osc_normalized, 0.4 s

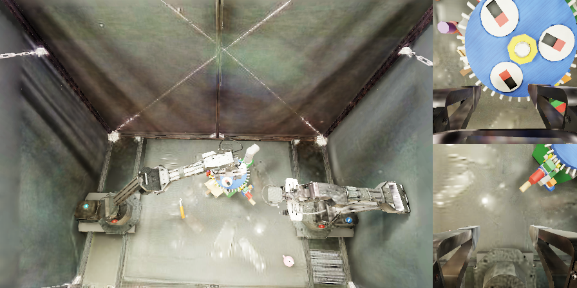R -1 -255 275, 0 29 -96, 100 0 0, 57. L 134 -48 178, 1 1 -100, 9 -100 -1, 57. Camera -223 0 1250, 44 0 -90, 2 -100 1

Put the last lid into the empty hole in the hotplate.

[0.000, 0.000, 0.000, 0.000, 0.000, 0.000, -1.00, 0.001, 0.000, -0.003, 0.000, 0.000, 0.000, -1.00]
